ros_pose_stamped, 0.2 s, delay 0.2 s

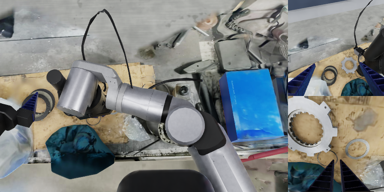R 335 148 26, 3 1 -100, 18 -98 0, 16. L 347 310 291, 80 -24 -56, -28 -96 1, 103. Camera 145 6 944, 27 -1 -96, -2 -100 0
right_pose: {position: {x: 0.3350, y: 0.1481, z: 0.0264}, orientation: {x: -0.996, y: -0.089, z: -0.016, w: 0.002}}
right_gripper: {position: 0.0158}
left_pose: {position: {x: 0.3466, y: 0.3105, z: 0.2912}, orientation: {x: 0.874, y: -0.124, z: 0.465, w: 0.070}}
left_gripper: {position: 0.1034}

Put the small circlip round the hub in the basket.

right_pose: {position: {x: 0.3351, y: 0.1474, z: 0.0185}, orientation: {x: -0.996, y: -0.089, z: -0.015, w: 0.001}}
right_gripper: {position: 0.0154}
